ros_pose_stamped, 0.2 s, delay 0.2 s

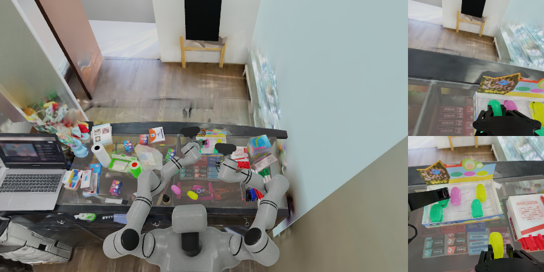R 442 -149 48, 50 -3 -86, -7 -100 -1, 31. L 595 -23 32, 65 -13 -75, 2 -98 19, 21. Camera -145 -20 1156, 57 -2 -82, 1 -100 3
right_pose: {position: {x: 0.4423, y: -0.1493, z: 0.0479}, orientation: {x: 0.965, y: -0.035, z: 0.262, w: 0.007}}
right_gripper: {position: 0.0305}
left_pose: {position: {x: 0.5951, y: -0.0232, z: 0.0319}, orientation: {x: 0.935, y: 0.045, z: 0.342, w: 0.088}}
left_gripper: {position: 0.0208}

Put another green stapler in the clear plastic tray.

right_pose: {position: {x: 0.4496, y: -0.1494, z: 0.0366}, orientation: {x: 0.964, y: -0.054, z: 0.259, w: 0.015}}
right_gripper: {position: 0.0419}
left_pose: {position: {x: 0.5956, y: -0.0227, z: 0.0415}, orientation: {x: 0.935, y: 0.043, z: 0.340, w: 0.085}}
left_gripper: {position: 0.0358}
